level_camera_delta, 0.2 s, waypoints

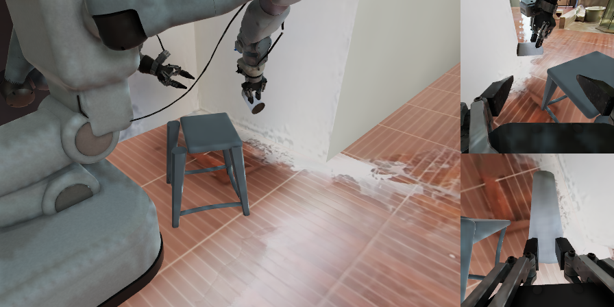R 93 516 1173, 7 93 36, 87 -23 44, 21. L -150 442 1198, 93 33 -19, -22 5 -97, 90. Camera 839, 0 53 85, 100 0 0

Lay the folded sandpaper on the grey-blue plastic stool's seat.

R459474452484476496490 L512494461500512501501
